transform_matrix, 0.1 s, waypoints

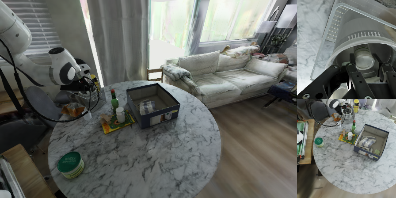R 580 238 118, 34 19 -92, -50 87 0, 33. Camera 229 -515 583, 67 46 -59, 58 -82 2
matrix: -0.797 -0.501 0.337 0.580 -0.462 0.866 0.192 0.238 -0.388 -0.002 -0.922 0.118; gripper: 0.033

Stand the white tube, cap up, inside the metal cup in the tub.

matrix: -0.796 -0.499 0.342 0.585 -0.459 0.867 0.196 0.241 -0.394 0.000 -0.919 0.117; gripper: 0.000
